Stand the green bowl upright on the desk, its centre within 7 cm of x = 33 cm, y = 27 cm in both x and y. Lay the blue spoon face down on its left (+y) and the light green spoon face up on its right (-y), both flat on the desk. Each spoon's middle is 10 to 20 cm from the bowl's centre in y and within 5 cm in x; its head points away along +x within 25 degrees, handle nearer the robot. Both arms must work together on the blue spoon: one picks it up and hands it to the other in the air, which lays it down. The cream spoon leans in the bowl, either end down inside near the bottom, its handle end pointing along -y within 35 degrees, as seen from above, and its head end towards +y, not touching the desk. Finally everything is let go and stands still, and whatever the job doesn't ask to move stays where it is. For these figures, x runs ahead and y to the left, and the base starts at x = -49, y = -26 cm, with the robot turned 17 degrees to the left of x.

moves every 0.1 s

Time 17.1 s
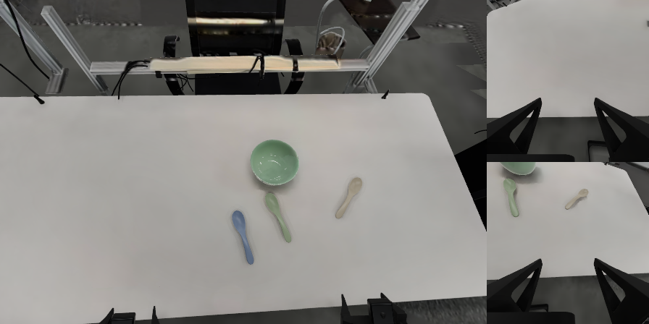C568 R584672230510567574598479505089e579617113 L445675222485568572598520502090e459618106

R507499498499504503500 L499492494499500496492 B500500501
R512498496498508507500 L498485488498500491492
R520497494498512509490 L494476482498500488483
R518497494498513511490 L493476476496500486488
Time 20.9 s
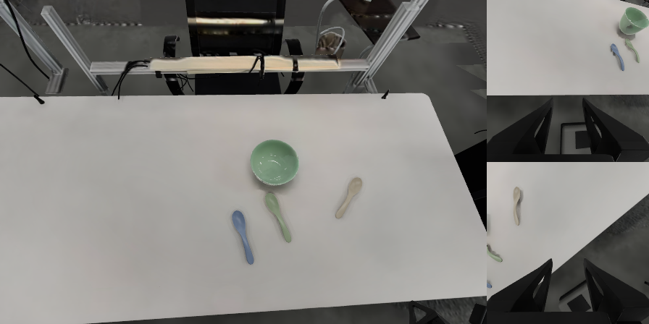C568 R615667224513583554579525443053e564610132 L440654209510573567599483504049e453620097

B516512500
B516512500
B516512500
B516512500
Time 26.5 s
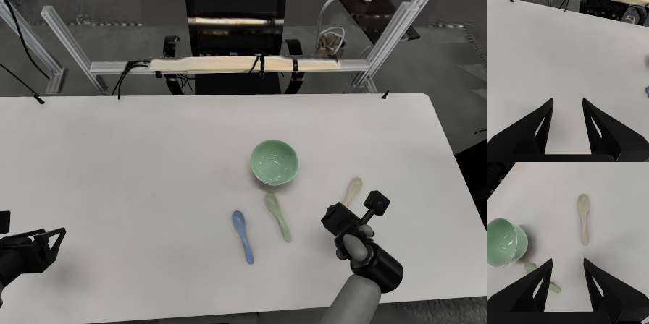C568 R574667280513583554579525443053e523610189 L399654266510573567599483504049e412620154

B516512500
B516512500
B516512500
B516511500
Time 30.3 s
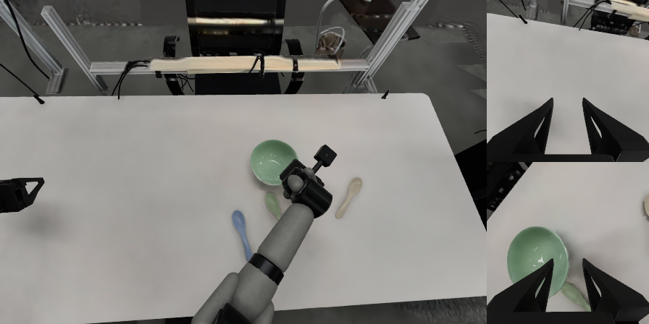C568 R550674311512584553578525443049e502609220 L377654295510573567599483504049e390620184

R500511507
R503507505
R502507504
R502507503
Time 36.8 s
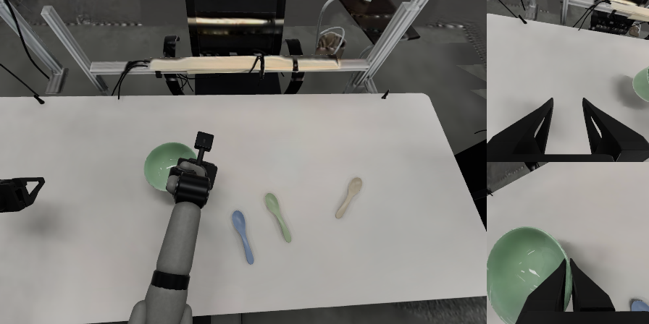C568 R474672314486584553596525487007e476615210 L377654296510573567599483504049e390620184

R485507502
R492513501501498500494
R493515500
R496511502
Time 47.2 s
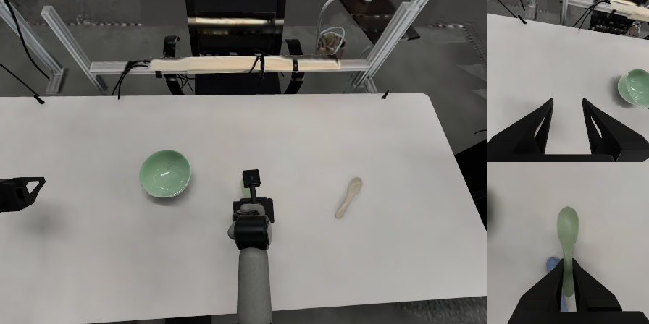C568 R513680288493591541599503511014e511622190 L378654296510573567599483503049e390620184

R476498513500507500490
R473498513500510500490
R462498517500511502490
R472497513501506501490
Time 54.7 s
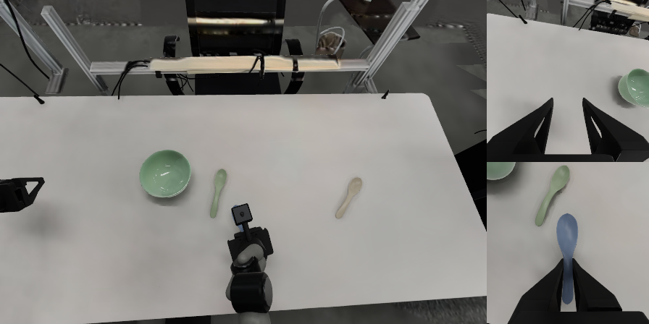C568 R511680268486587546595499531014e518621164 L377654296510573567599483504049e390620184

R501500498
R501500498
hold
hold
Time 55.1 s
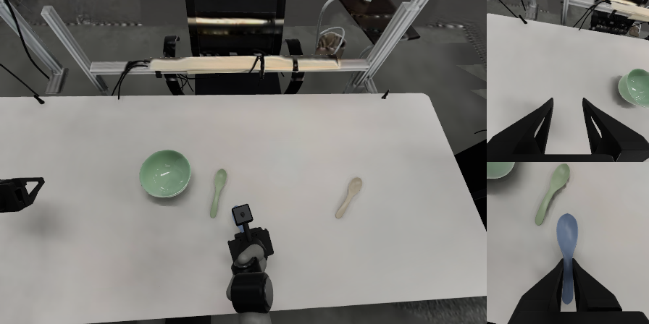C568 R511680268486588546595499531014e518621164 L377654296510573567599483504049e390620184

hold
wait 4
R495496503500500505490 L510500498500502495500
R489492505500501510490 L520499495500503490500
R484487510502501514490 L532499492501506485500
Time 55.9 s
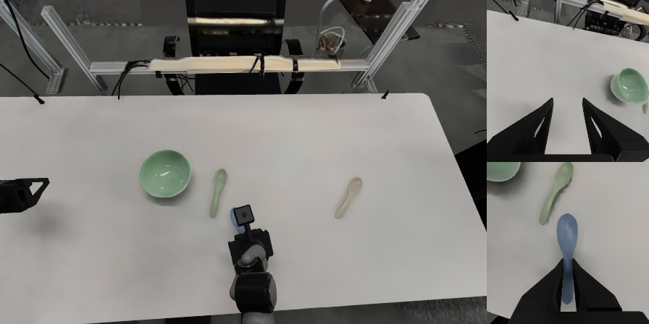C568 R509680267478587544595509531014e518621164 L383654295518572567597475500049e391620184

R479483513503501518490 L536499490501506482500
R486486511503501512490 L524500492500504488500
R487486511503501512490 L525499493500504488500
R482485511502501516490 L532497492501506484500
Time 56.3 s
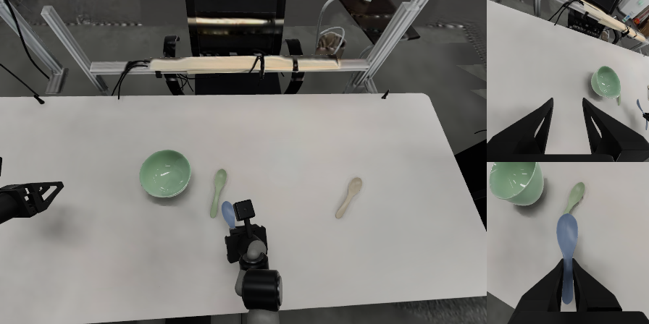C568 R502675270461580546592527530014e515623166 L394653293536565566590457493049e393621182

R488488510502501512490 L526498492500504487500
R486488511502501512490 L524500491499504488500
R483487511502501516490 L531497492501505485500
R487489509502501512490 L525498493501504488500
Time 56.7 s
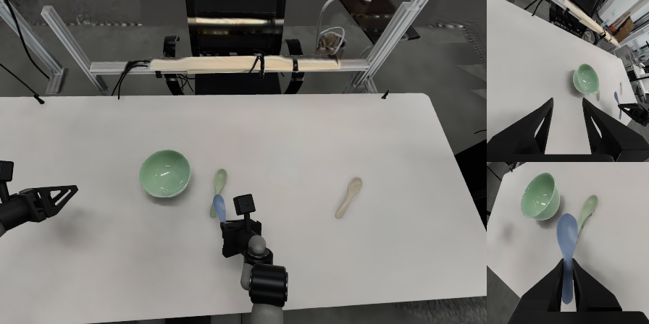C568 R496670273448571547585543530014e512624168 L404653290551557564581442487049e396622180

R488488510502501512490 L525501492500504488500
R483486510502501516490e495502509 L534498491500506484500
R487488509501501512490e498501508 L528498493500505487500
R488488510502501511490 L526502492499504487500
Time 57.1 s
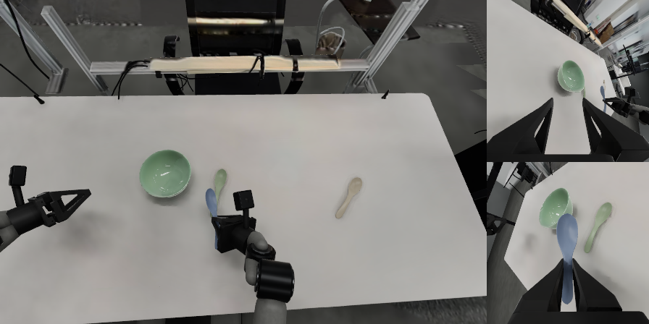C568 R491665275436560548576558530014e510624171 L414651288564547561569430482049e398623179

R484486512502501515490 L532500491500505484500
R487489509502501512490 L527500493500504487500
R487487510502501513490 L525501492500504487500e501501496
R484485511502502516490 L532499492500506484500e501501497
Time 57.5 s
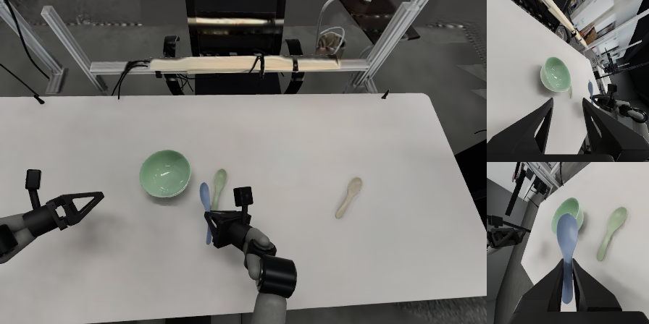C568 R485661278427546550565570529014e507625173 L425650286575533557553419476049e400624178

R487488510501501512490 L526501492499505488500
R487487510502501513490 L523501492500504488500
R484485511502501516490 L531497492501505484500
R487489509502501512490 L526500492500504487500
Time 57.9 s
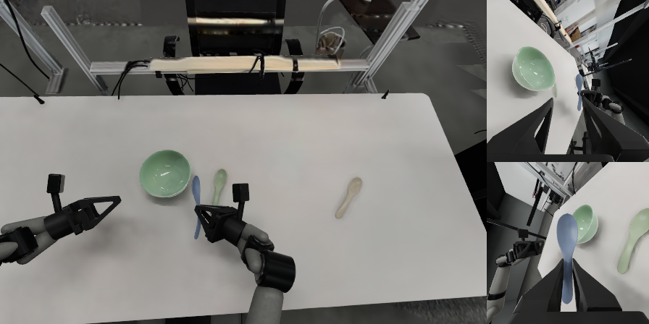C568 R480657281420531551551581529014e503626176 L436650283584519551537411472049e401624177

R487487510502501512490 L524501492499504487500
R484485511502501515490 L528497493500505485500
R486488509502501513490 L526498494500504487500
R489489508501501510490 L520497496501503489500
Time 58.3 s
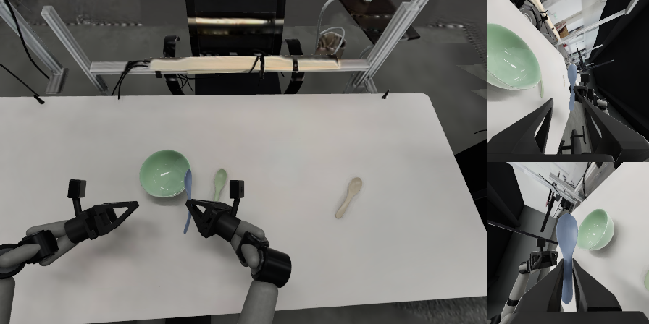C568 R475653283417517552537588529014e499626179 L446650280588505547520407471049e403625178

R490489508501501510490 L519497496501503490500
R490489508502501510490 L520499495500504490500
R492492507502501508490 L516496497501502492500
R494494505501500506490 L511497499500502494500
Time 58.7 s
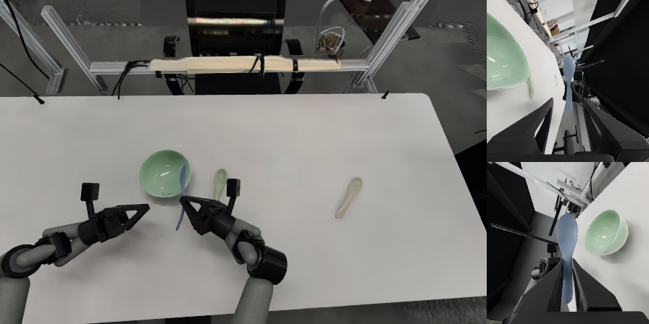C568 R471650285415507553526592529014e496626180 L452650278590495543509405470049e404625178

R495494505501500505490 L510496499500502495500
R495493506501500504490 L509499499500501495500
R495494505501501504490 L509497499501501495500
R495494505502501504490 L509497499501501495500
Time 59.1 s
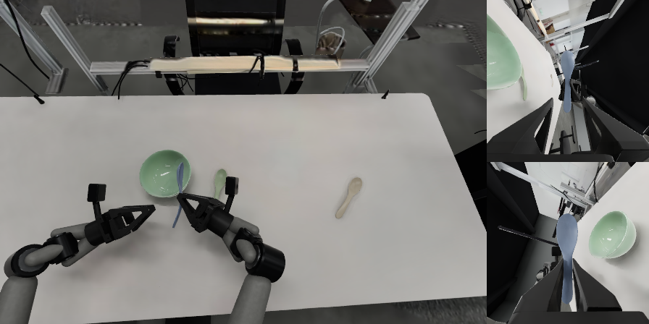C568 R470648286415502553521593530014e495626182 L455650278590490541503405470049e405625179

R495495504501501505490 L508498499500501495500
R495496503501500504490 L508498500500501496500
R497496503 L505498501
R498498503 L502497501
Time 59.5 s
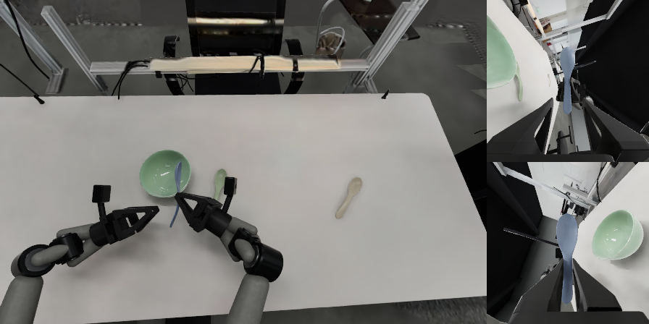C568 R469648286415499553518594530014e494626182 L457650277590487541500405470049e406625179

R498498503 L501497501
R498498502 L501498501
R498497502 L501498501
R499497502 L501498501
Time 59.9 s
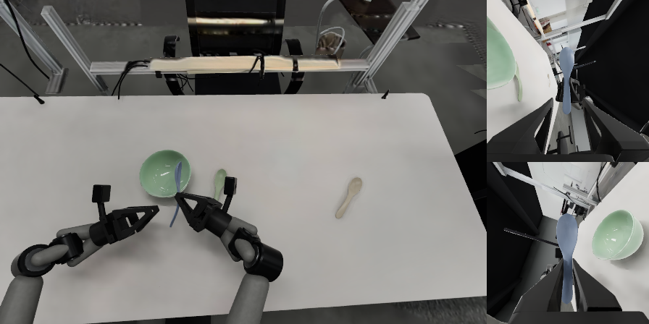C568 R469648286415499553517594530014e494626182 L457649277590486541499405470049e406625179

R499498502 L501498501
R499498502
hold
hold
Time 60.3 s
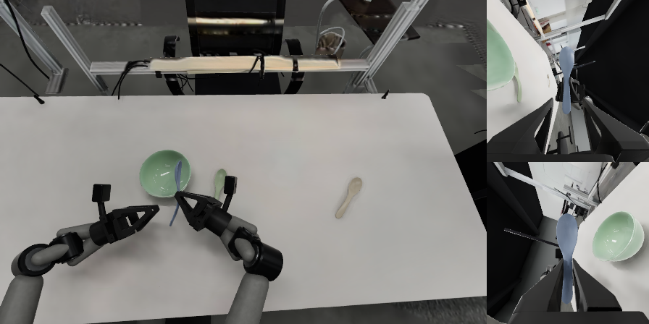C568 R469647287416498554517594530014e494626182 L457649278590486541499405469049e406625179

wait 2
L509501497
L518503494
L522504493500501501500
L518507493
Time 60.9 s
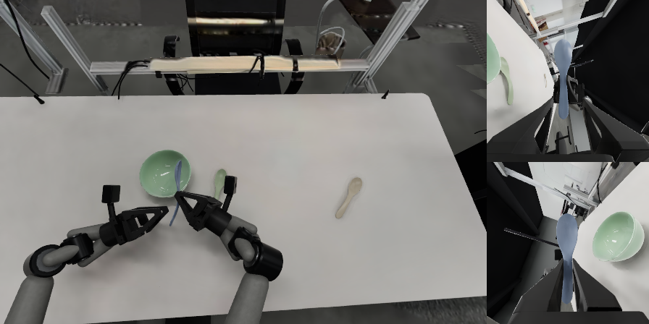C568 R469647287416498554517594530014e494626182 L464648276591483539496405468049e408625179

L513506495
L509505496
L508505496500500501494
L507504497500499502494
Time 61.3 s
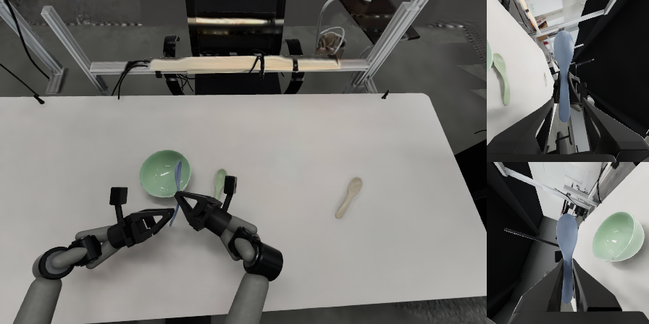C568 R469647287416498554517594530014e494626182 L468649275591484539497405468045e410625178

L507503497
L507505496
L507504497
L506503498
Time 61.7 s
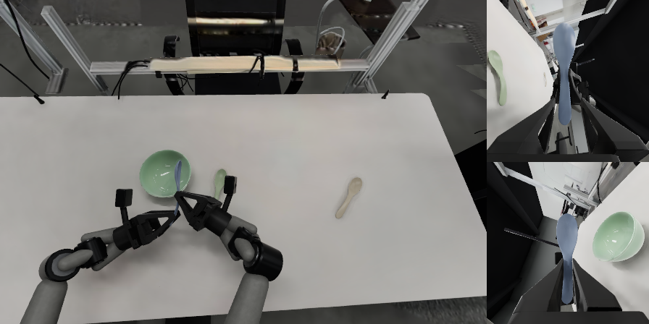C568 R469647287416498554517594530014e494626182 L471649275591484539497405468043e411626177

L502503499500500501460
L500503499500500501460
L500502499500500501470
L500502498499500501482
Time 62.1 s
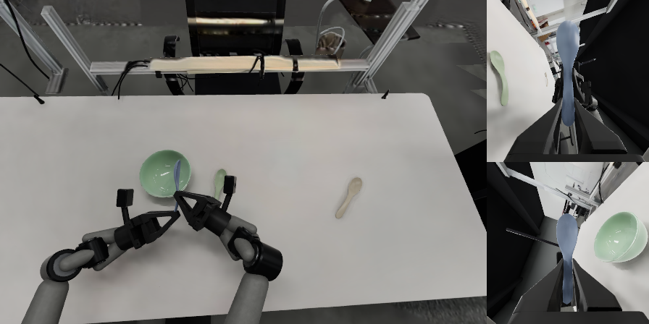C568 R469646287415497553516594531014e494626182 L471650275591485539498405468019e412626177

L500502498499500501482
L500502498500500500482
hold
L500502499
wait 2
R501501500499500499537
R501501500499500500537
R500500500500500500531
R499498500501500501510
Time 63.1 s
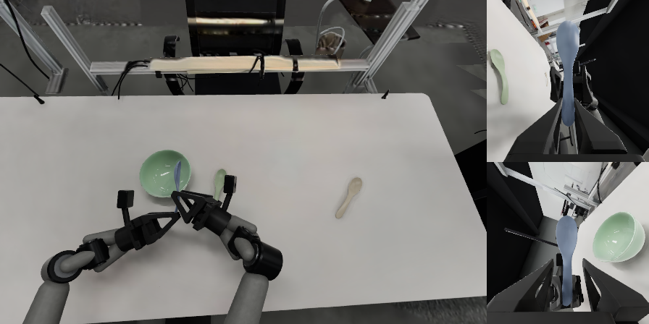C568 R469647287416498554517594530049e494626183 L471650274591485540498405468019e412626177

L500498501
L500498501
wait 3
R512501493499500499500 L494502504500500506490
R524502486 L487504509500500511490
R535504486498503495500 L482505512500500514490
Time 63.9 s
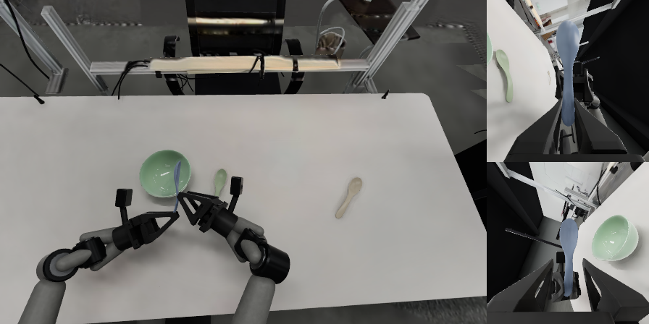C568 R474646286416499555519593531050e496626181 L469651275592492539505405469019e411626177

R536510488496505492500 L479506515501499516490
R533509492497506492500 L481505513501499515490
R534510496496507490500 L480506514500499515490
R535513497494508488500 L477507515500499517490
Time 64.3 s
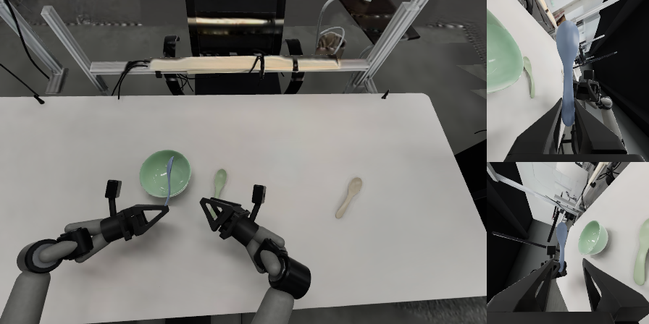C568 R488649284422511562532591525050e498626179 L463654279591511539524408470019e408625180

R529510499495506489500 L480504514501499514490
R529510499495506490500 L480503514501499514490
R534511499495507488500 L479507513500499516490
R532510499496507489500e509499497 L479505513501499515490
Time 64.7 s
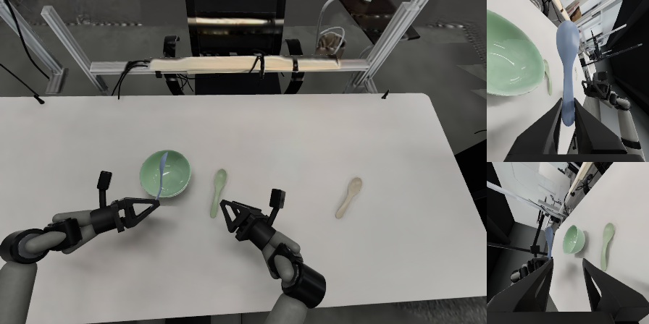C568 R500654283431526568547587515050e499626178 L456656284587528540541414470019e405624184

R530509500496506489500 L480503514501499514490
R533510500495507489500 L478505514500499516490
R533509500496507489500 L479504513501499514490
R532508501496507489500 L479502515501499514490
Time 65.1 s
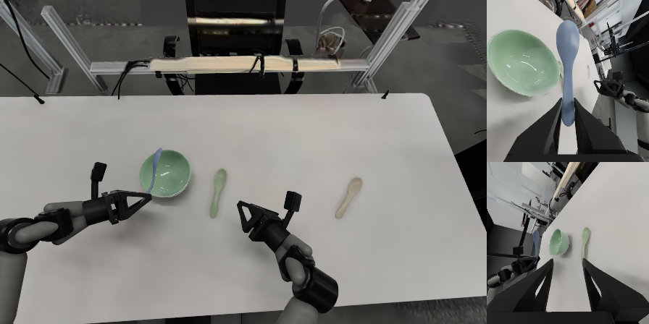C568 R511658283441539571559581505050e501626178 L449658288581544540556423471019e402622188

R535509501496508488500 L477506514500499516490
R533507501497507489500 L480504513501499514490
R531508501496507489500 L480504513501499514490
R536509501495508487500 L479508512499500516490
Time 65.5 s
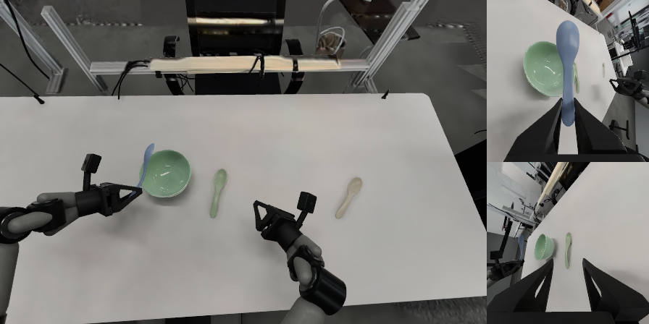C568 R523661284456550574571570495050e502625180 L442660292570558541571435471019e400621192

R534508501496507489500 L482505512500500514490
R532508500496507490500 L481505513500499515490
R537510500495508488500 L479508511499499516490
R533508500496507489500 L481506511500499514490
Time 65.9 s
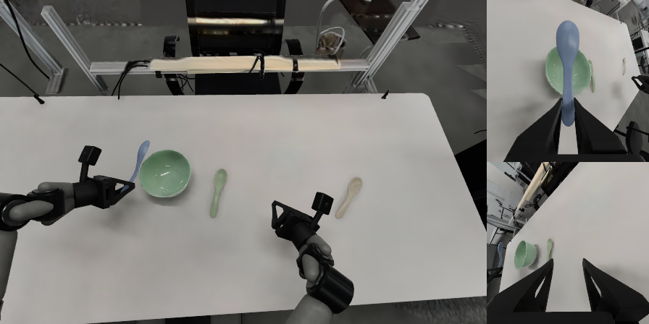C568 R536665285471560575579559484050e503625182 L435662297557571541582450472019e398618198

R532508500496507489500 L480505512500499514490
R537509500496508488500 L479508512499499516490
R534508499496507489500 L480508511499499514490
R532507500496507489500 L480509512500500514490e492490514
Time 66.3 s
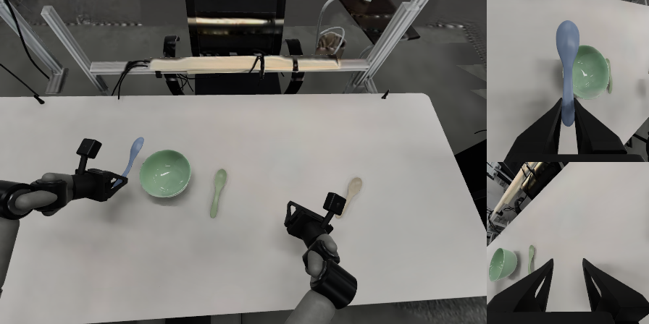C568 R548669285487566574585546474050e504624184 L428665301543581540590466473019e396615203

R537508500496508488500 L478515512500500516490e493489515
R533507500496507490500 L478514512501499514490
R531507499496507490500 L480518513501499513490
R532506501496507489500 L481526513501499514490
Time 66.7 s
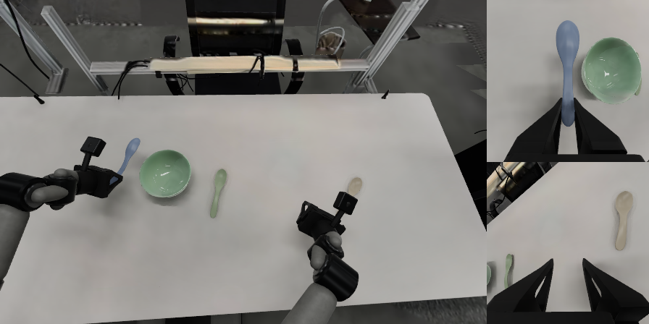C568 R560673286504571571587532463050e505624188 L421673304527588540595484473019e395612207

R534507500496507489500 L480532511500499514490
R536506499496507489500 L486531510500499511490
R539506499496508488500 L489531511501499509490
R534506499496507489500 L492526509501499507490
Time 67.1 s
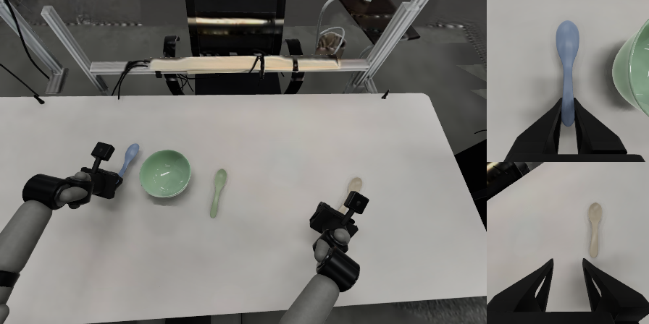C568 R573676286521572566587517453050e507622193 L415687307513591539597497474019e398610213

R530506501496507490500 L497517504500500503490
R529506501496506490500 L499508504
R527505501497505491500 L500505504
R524503500498504493500 L499505503
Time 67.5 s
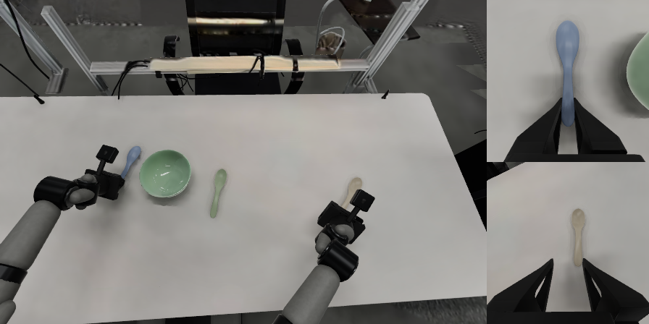C568 R582680287534572561584505447050e510620198 L414691307511591539597500474019e400609215

R517501499499503495500 L499504502
R512502500499502497500 L499501502501500500522
R508506501 L500499502501500500522
R508506501 L500499502500500500520
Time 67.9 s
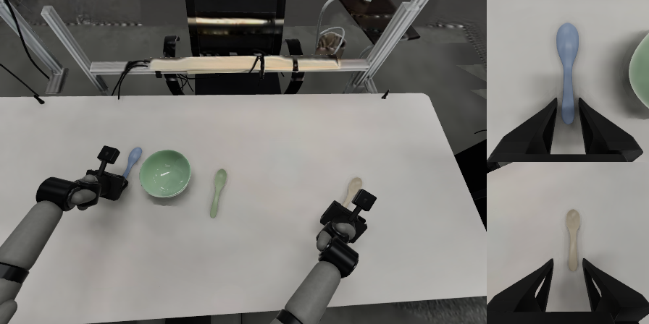C568 R585682287537572559583503445050e511619200 L414692308511591540597500474037e401608215

R508504501499501498500
R507503501
R506504502
R507505501500501498500
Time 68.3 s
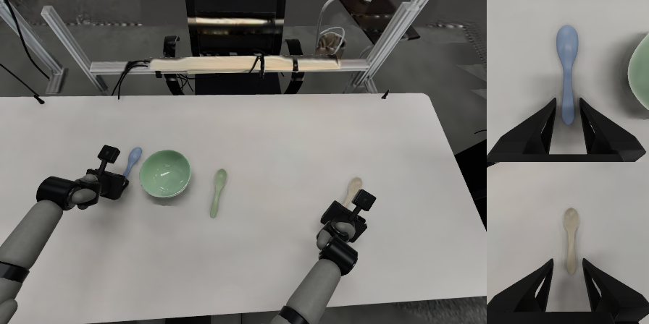C568 R587685287538571559583502444050e513617202 L414692308511591540596500474039e401608216

R506502501
R504499501
R504497501
R503497500
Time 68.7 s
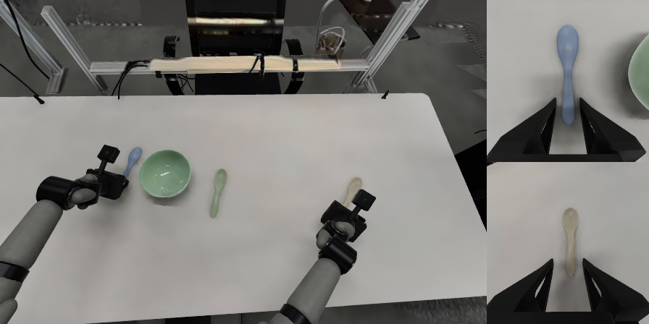C568 R587686288539571559583501444050e513617203 L414692308511591540597500474039e401608216

R503498499
R503499499
R502499499
R502499500
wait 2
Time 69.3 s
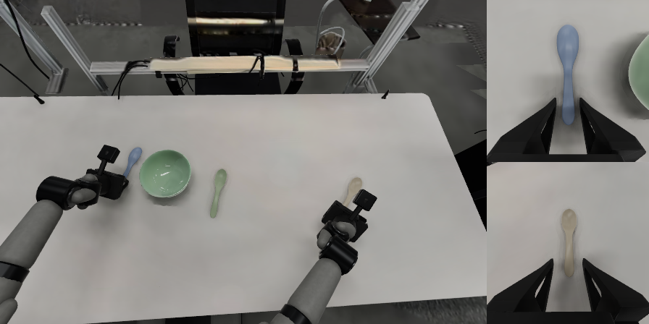C568 R588685288540571558583500444050e514617203 L414692308511591540597500474039e401608216

hold
hold
R504509502500500500495 L499487500
R508517505500501500495 L499474500
R506514504500501500494 L496465508505500499500
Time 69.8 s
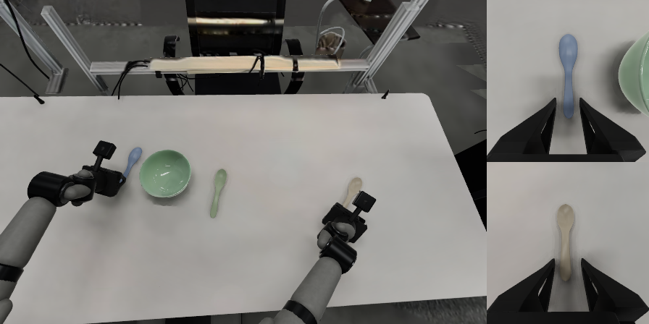C568 R590690287540572557582499443044e516614206 L414684310512590541596499474039e399608214

R503504506 L494468512507500499500
R501501507 L490473509506499499500
R500501504500500500460 L489479509506499499500
R498502501500500501460 L489480513507499498500
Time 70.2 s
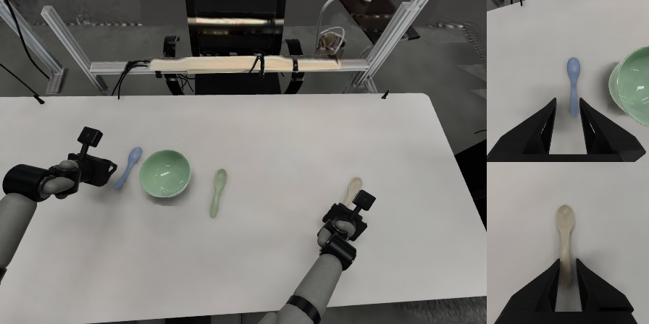C568 R591691289541571557582499443023e518612209 L411673315513586549597500474039e395608213

R498501501500500501473 L494490507504500499500
R498501501500500501483 L498496503
R498500501500500501483
R498501501500500501483
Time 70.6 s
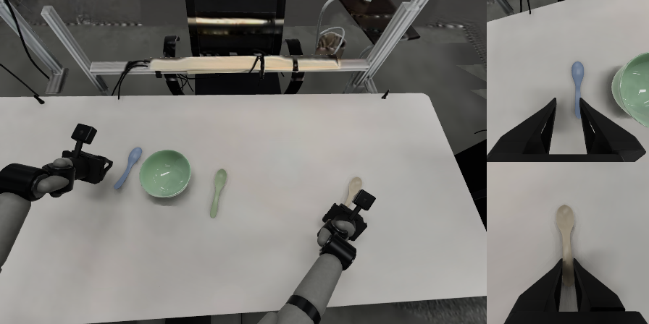C568 R591691289541571558582499443018e518612209 L409671316513585551597501475039e394608212

L502500499
R499491501 L502500499
R499485500
R501482501
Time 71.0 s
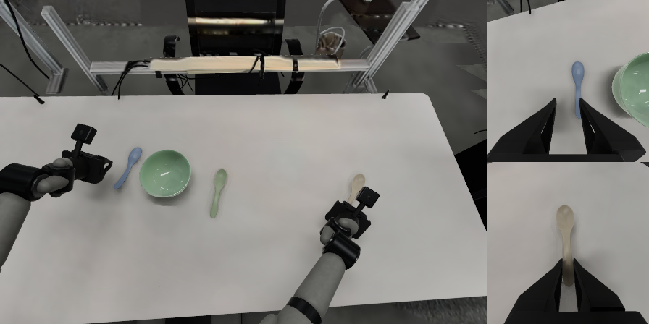C568 R592685291541570558582499443018e517613207 L409671316513585551597501475039e394608212

R498493498
R499497495
R499497494
R500494497
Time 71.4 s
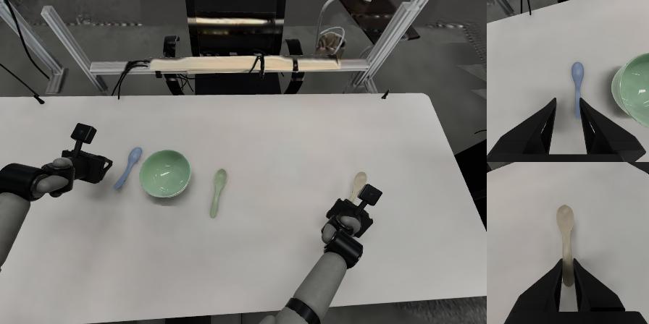C568 R591682291541570558582499443018e516615206 L409671316513585552597501475039e394608212

R500494498
R500495497
R499495497
R500497497
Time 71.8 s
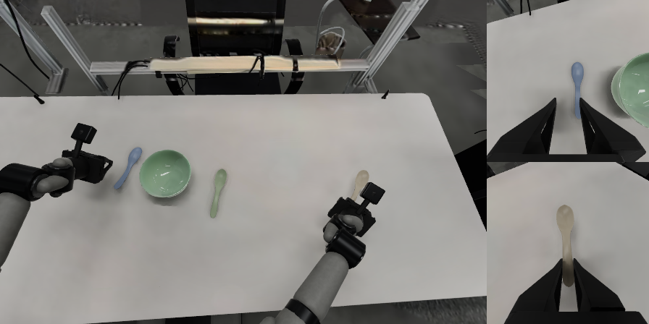C568 R591679291542570558582499443018e515615205 L409671316513585552597501475039e394608212

R500500497
R500502497
R500502497
R500501497
R500502497
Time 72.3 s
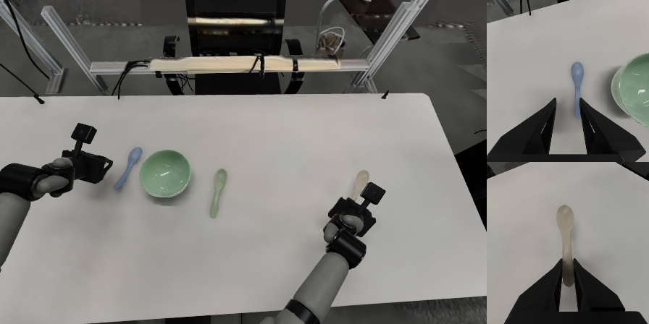C568 R591679290541570558582499443018e515615205 L409671316513585552597501475039e394608212

R500501498
hold
hold
hold
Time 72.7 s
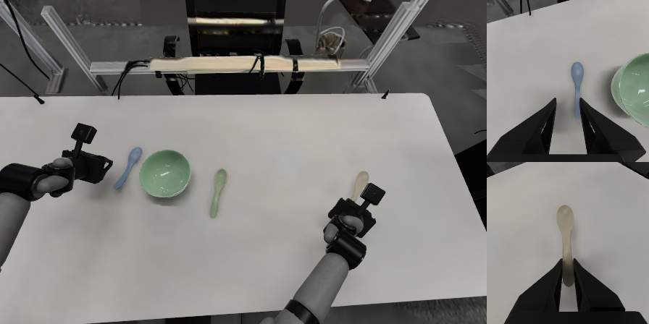C568 R591679290541570558582499443018e515616204 L409671316513585552597501475039e394608212

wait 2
R489497501499495499490
R479495501498490499490
R468494502497485499490
R462495501496483500490
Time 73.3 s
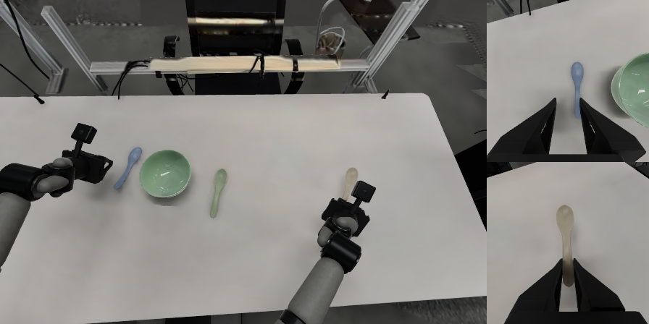C568 R582677291533571562589498455018e513619198 L409671316513585552597501475039e394608212

R473496499497488499490
R476495499497488498490
R470493500496485499490
R472494502497487499490
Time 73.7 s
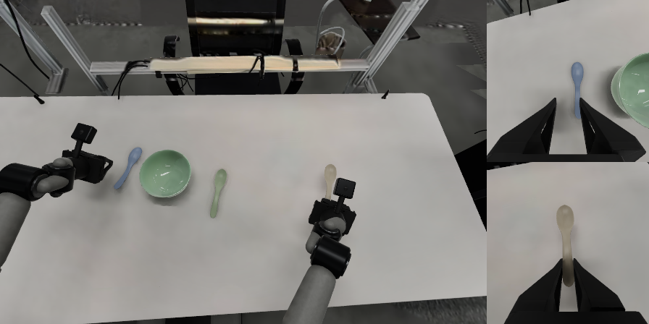C568 R570674291522573564596496472018e514621190 L409671316513585552597501475039e394608212

R475494500497487498490
R469493500496485498490
R473494501497487499490
R475493501497487499490
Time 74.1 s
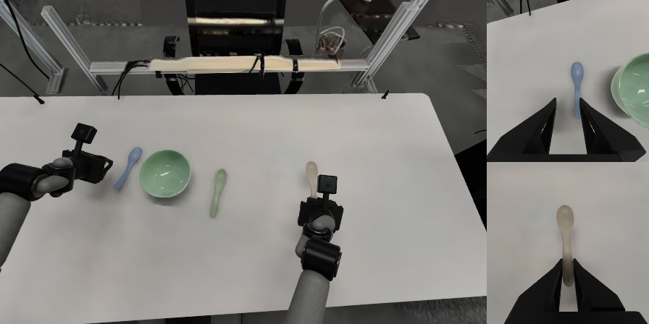C568 R560671291512576564599493490018e517621184 L409671316513585552597501475039e394608212

R469493500496485499490
R471494502497487499490
R473494501497487498490
R470493500496485498490
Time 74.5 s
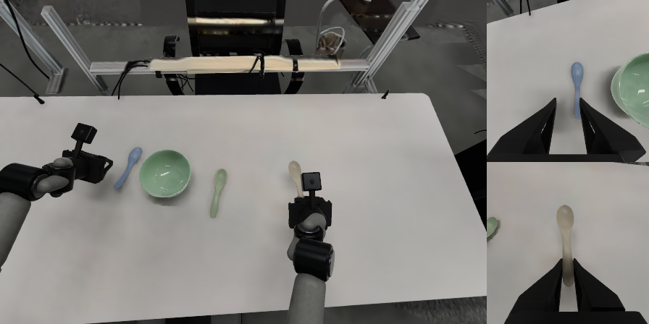C568 R548668290501578562599492508018e522620180 L409671316513585552597501474039e394608213

R472494501497487499490
R474493501497487498490
R469493499496485498490
R471494501497487499490
